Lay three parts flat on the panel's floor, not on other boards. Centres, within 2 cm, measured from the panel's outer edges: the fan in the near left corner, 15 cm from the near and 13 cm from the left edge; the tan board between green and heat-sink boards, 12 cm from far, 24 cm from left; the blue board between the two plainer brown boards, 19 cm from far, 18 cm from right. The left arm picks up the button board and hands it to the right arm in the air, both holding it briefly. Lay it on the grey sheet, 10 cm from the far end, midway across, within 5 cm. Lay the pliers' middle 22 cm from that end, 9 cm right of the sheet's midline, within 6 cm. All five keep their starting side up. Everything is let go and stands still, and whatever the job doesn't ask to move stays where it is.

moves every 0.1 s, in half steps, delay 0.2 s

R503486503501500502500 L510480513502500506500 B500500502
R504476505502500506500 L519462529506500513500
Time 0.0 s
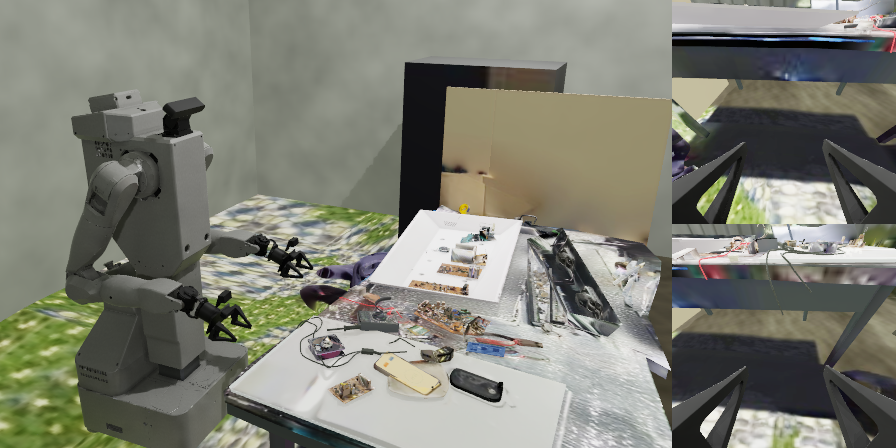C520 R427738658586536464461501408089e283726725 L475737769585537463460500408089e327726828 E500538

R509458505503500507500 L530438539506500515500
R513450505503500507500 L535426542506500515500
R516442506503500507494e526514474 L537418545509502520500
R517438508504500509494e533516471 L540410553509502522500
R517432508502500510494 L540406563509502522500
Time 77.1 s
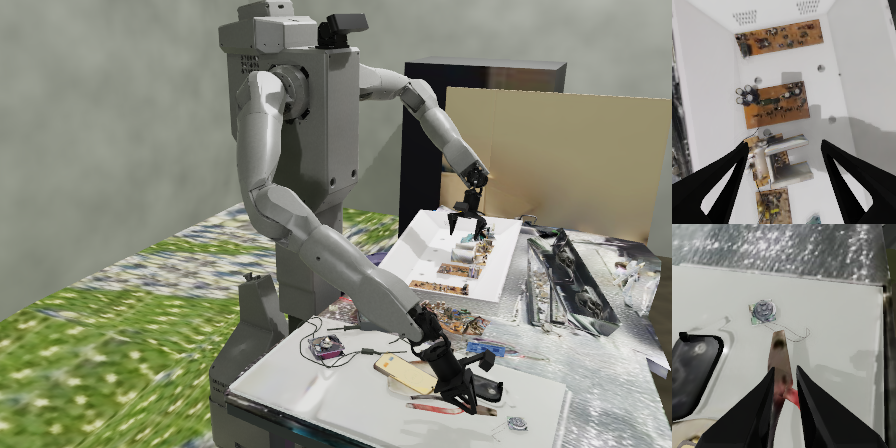C520 R573707520554582480465500406025e462616584 L613692741476590464417500556085e577583837 E500568

R498516490e516512513 L460496453500506500500e498530490
R495522489e523514516 L442500445501510502500
R496520498 L444504458501508504500
R492520503 L450502457500508503500
R496518505 L458498454500508500500
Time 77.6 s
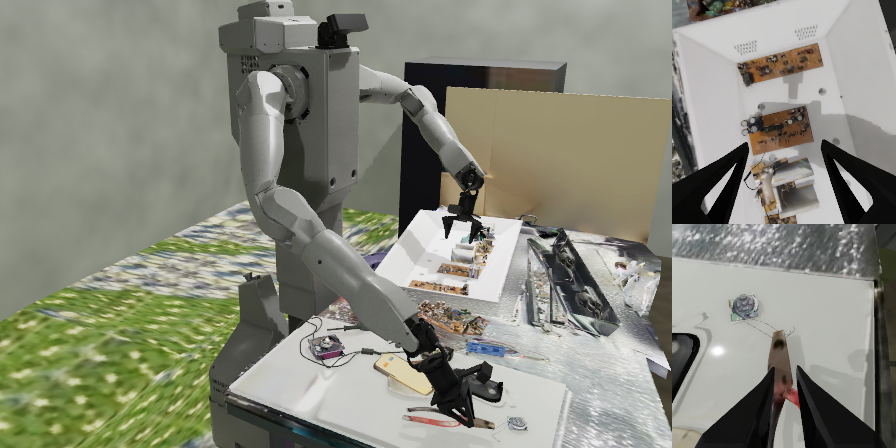C520 R571711515554582479464499407025e465617586 L605690728475590464420502560085e578589834 E500568

R500516503 L452496445500508500500
R501514504 L461494454500506503500
R498510504 L458494454500508503500
R498508501 L460496453502508499500
R498508501 L453494443500508500500
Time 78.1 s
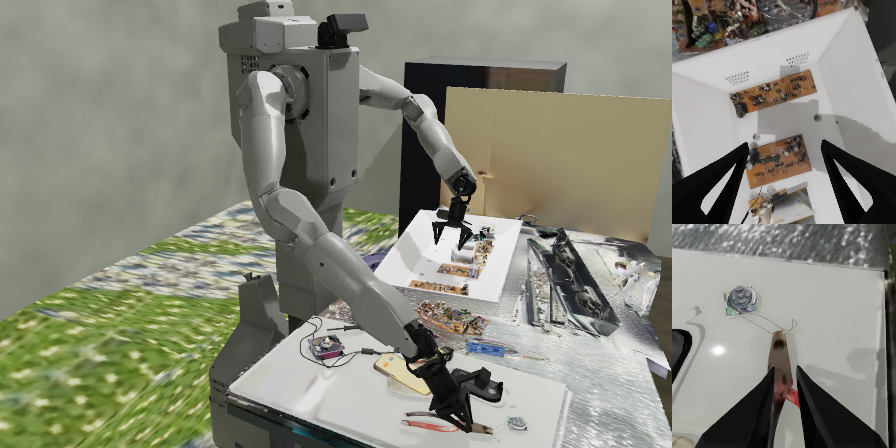C520 R571714515553582479464500407025e467619588 L595691718472589465423501564085e579596830 E500568

R498506501 L460492453498508501500
R500504503501498502527 L459494455498508501500
R498502501500498500527 L458496454500508500500
R498500501500500500519 L453494443500508500500e496548463
R495506503 L460492453498506501500e495538472
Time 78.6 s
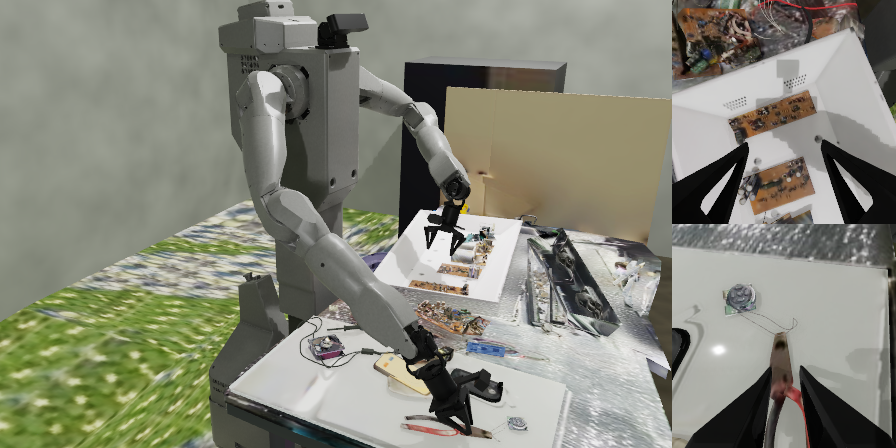C520 R571714515554582480465500406040e468619588 L586692707471590467426501568085e579604824 E500568

R493508505 L454496454500506503500
R491510504 L455498456501508502500
R491510504 L453496443500510500500
R492508503 L464490452497506500500
R492508503 L464490455500506500500
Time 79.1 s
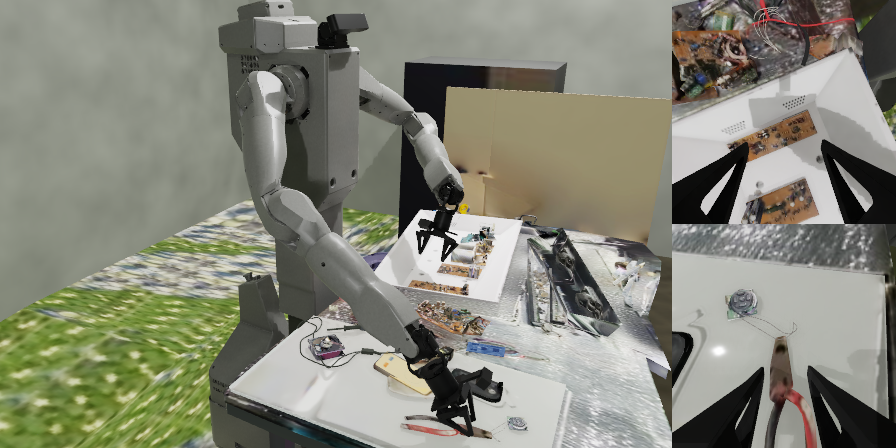C520 R572714515555581480465500406051e469619588 L577692697470590469430501571085e579612817 E500568

R490510502 L461494454502508499500
R491510504 L456496443500508500500
R491508504 L461492451497506502500
R491496504 L462492456498506501500
R489484505 L462496456502508499500
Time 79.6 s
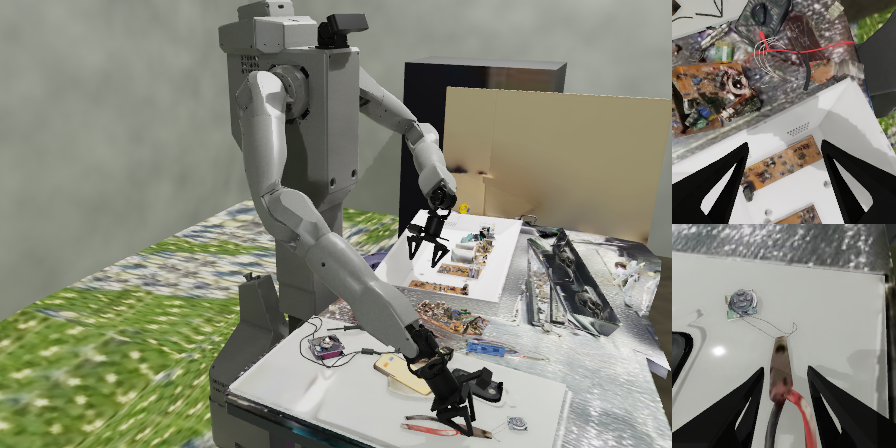C520 R572714515554581480465500406051e468618588 L567692684468590470434501575085e580620807 E500568

R484476501 L454494442502508499500
R481488497 L464490452498506501500e494530456
R478480496501500504500 L464490455498508501500e492528457
R478468503502500506500 L458498456500508500500
R485450506 L451498444500508500500
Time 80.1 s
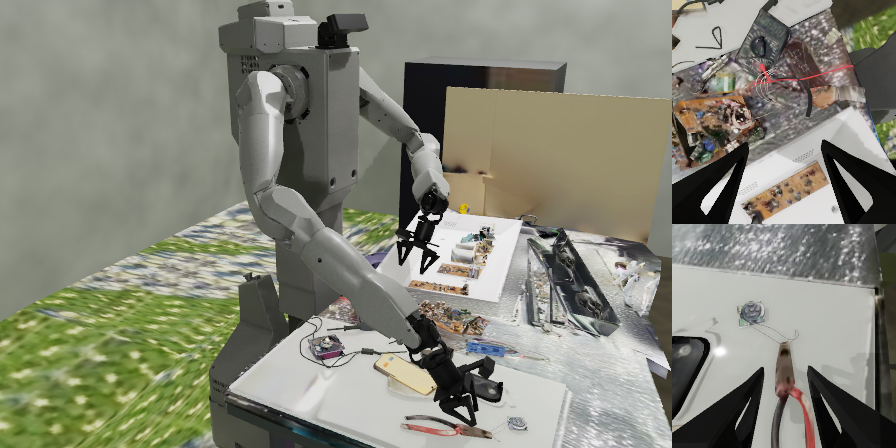C520 R572708515555581480465500406051e464616585 L558691673466590472438501578085e579628795 E500568

R483466497 L459492455498506501500
R482470495501500504500 L464488455500506500500
R483466500501500509500 L464494455502506499500
R491454508502500506500 L459496441502508499500
R496464501e484492494 L462490453498508501500
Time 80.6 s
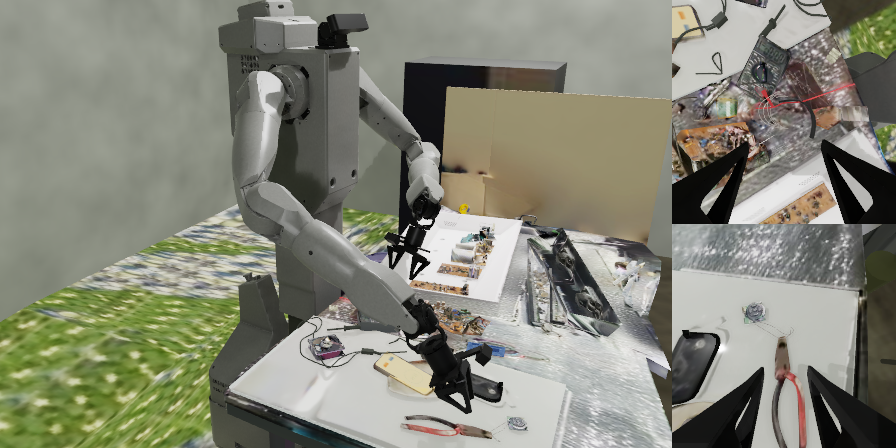C520 R569699516552583481466500406051e457612582 L549692663466590474441501581085e578633785 E500568

R491478497e489496498 L462490456498508501500
R484494499502500506500 L464496455500506500500
R479504508503500508500 L458496444502506499500e481522435
R489500505 L462490456500506500500
R491504504 L458490456498508501500
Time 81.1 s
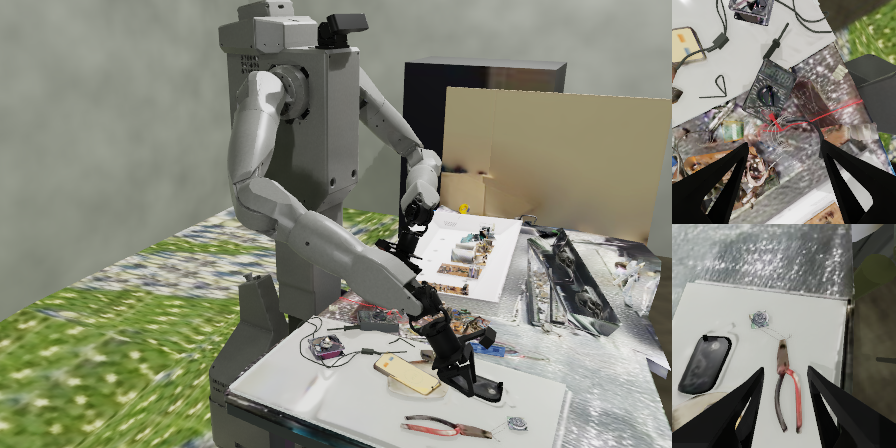C520 R570689516551584481465500406051e454609580 L541692652465591476445501584085e577637772 E500568

R488508501 L458496454500508500500
R490510500 L455500446502508499500
R490510500 L465488456
R491510501 L462486456498506501500
R491510504 L462494453500506500500
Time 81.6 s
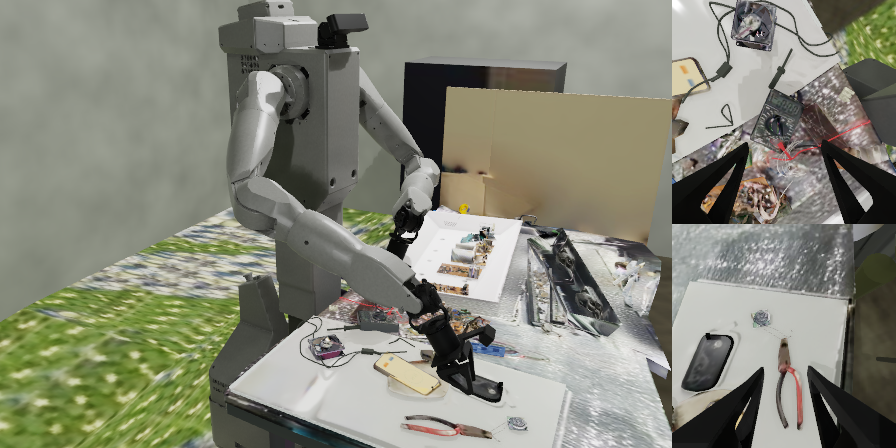C520 R570688517551584481466500406051e453609579 L530692640463590478450501587085e573641758 E500568

R491510504 L457500445502508499500
R494506502 L461492459500508500500e473510451
R493508500e501488494 L462488456500508500500e470510450
R493506500e501488494 L457496452500506500500
R493502497 L454500444500506500500
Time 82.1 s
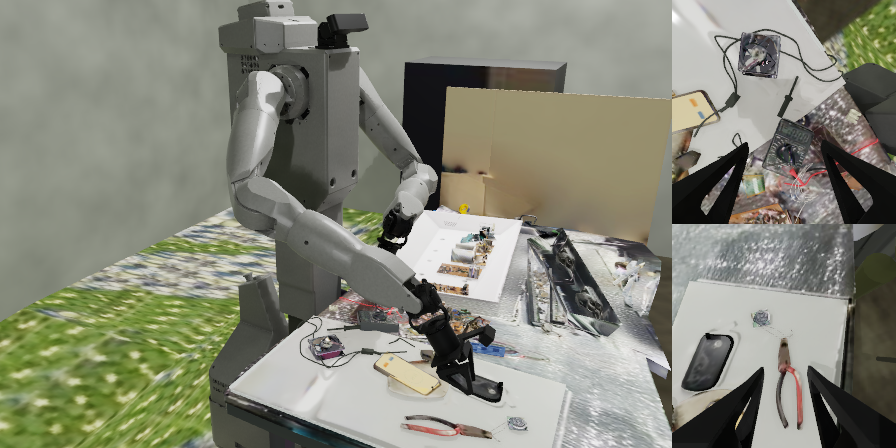C520 R569689517551584481465500406051e453609579 L521691629462591480455501589085e568643745 E500568

R497492492 L461492461500506500500
R495496493 L461492459498508501500
R495502496 L461502451500508500500
R496502498 L463510450502506499500
L452508448500506500500
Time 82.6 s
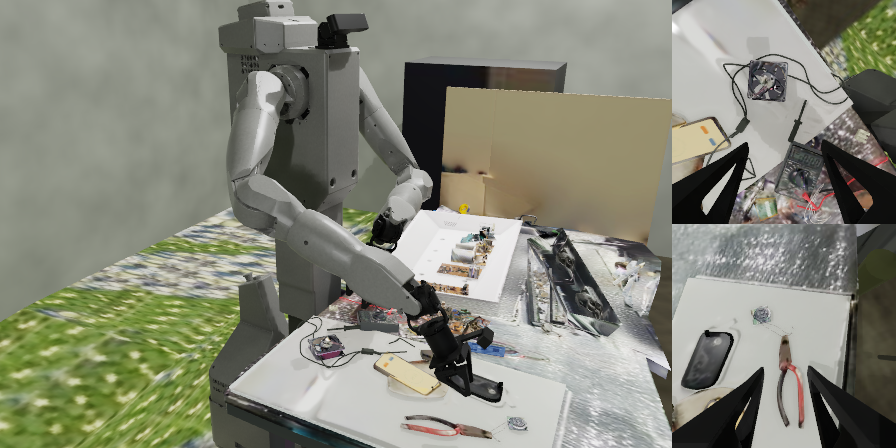C520 R569690517550585482465500406051e453608579 L512692618461590482458501591085e562644733 E500568

L453506450498506501500
R496502498 L465512456e459502458
R497502500 L480506475e471502476
L480508485500504500500
L482510485
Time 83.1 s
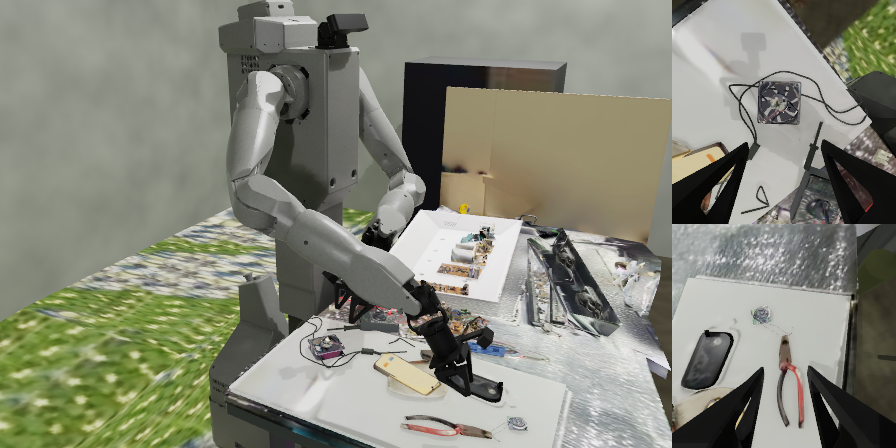C520 R569690517550585482465500406051e453608579 L504696608461591483462501592085e555644721 E500568

Re501488494 L486512483
Re503486493 L486504483
R498496497 L485500486
R499492491 L489502491
R497496495 L493504493
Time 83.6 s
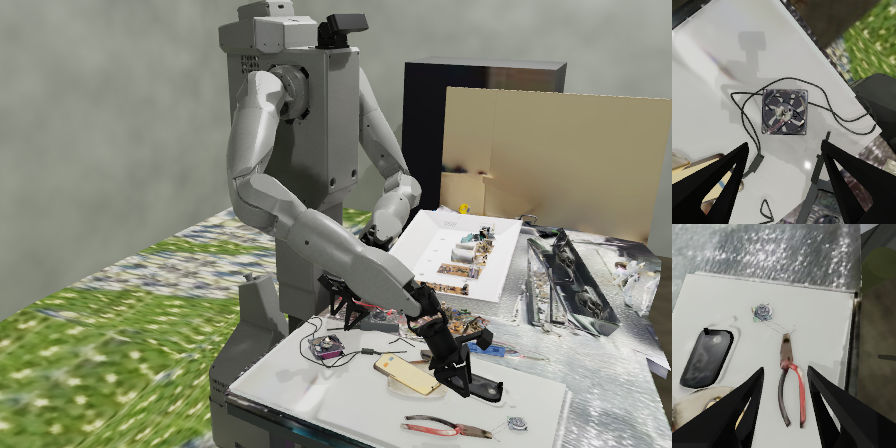C520 R568691518549585482466500406051e453607578 L501698604461591484462500593085e550644717 E500568

R496498498 L493506493
R496500498 L489506491
R495500496 L491502494
L492498499
hold
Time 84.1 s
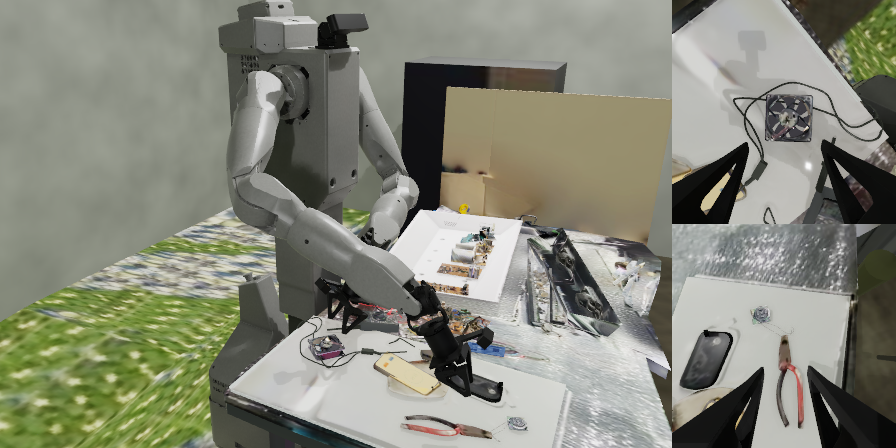C520 R569690517550585482466500406051e453606578 L499700601461591484462500593085e548644715 E500568

hold
hold
L498510504493500497500
L495520506489496495500
L489524512488494496500
L493528517491494497500
